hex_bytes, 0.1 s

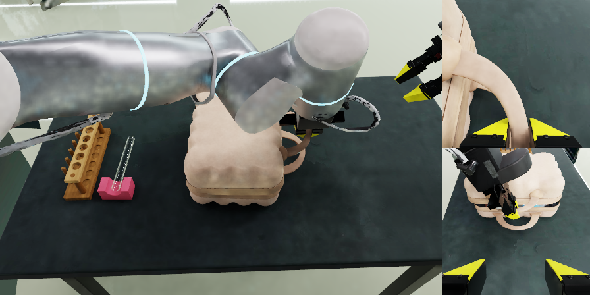R 377 437 530, -65 76 4, 6 0 100, 52. L 193 575 534, 14 91 40, 99 -12 -7, 14. Camera 699, -2 76 65, 100 3 0

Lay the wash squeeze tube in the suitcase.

8008008008008008006127E07FC84483A803821FFF
